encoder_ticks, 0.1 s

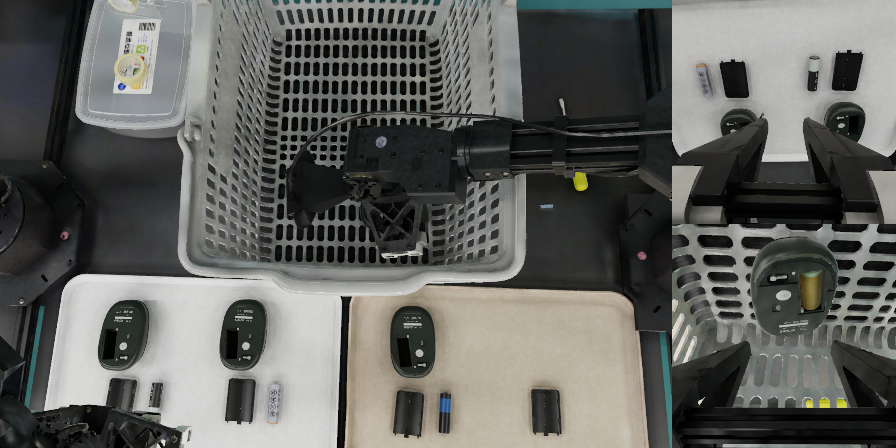R joints -6 25 1 -3 81 -9, 48 -82 64, 3 -30 -95, 100 8 0, 60. L joints -43 0 15 0 75 50, -239 207 170, -1 -1 -100, 4 100 -1, 25. Camera -163 -14 797, 24 4 -97, 5 -100 -3
1982,2329,2062,2012,2975,1945,60,1557,2053,2215,2048,2896,2613,25

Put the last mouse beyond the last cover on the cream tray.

1980,2352,2065,2012,2949,1950,61,1557,2053,2215,2048,2896,2613,26
